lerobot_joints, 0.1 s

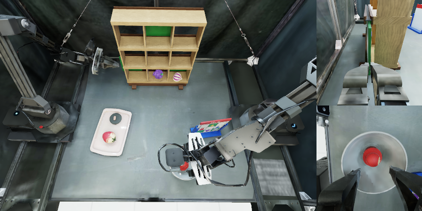R joints 32 2 20 -8 55 31, -184 -123 134, -2 24 -97, 99 10 0, 46. L joints 83 25 40 -91 75 153, 308 208 85, -2 -98 -21, -100 2 1, 0. Camera -259 -7 723, 46 -1 -89, 1 -100 2
{"right_j1.pos": 32.3, "right_j2.pos": 2.1, "right_j3.pos": 20.2, "right_j4.pos": -8.2, "right_j5.pos": 54.8, "right_j6.pos": 30.7, "right_grip.pos": 75, "left_j1.pos": 82.9, "left_j2.pos": 25.1, "left_j3.pos": 39.8, "left_j4.pos": -90.7, "left_j5.pos": 74.9, "left_j6.pos": 153.0, "left_grip.pos": 0}

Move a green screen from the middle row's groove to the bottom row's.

{"right_j1.pos": 32.3, "right_j2.pos": 2.1, "right_j3.pos": 20.2, "right_j4.pos": -8.2, "right_j5.pos": 54.8, "right_j6.pos": 30.7, "right_grip.pos": 76, "left_j1.pos": 80.5, "left_j2.pos": 25.2, "left_j3.pos": 39.6, "left_j4.pos": -92.6, "left_j5.pos": 73.9, "left_j6.pos": 153.3, "left_grip.pos": 0}
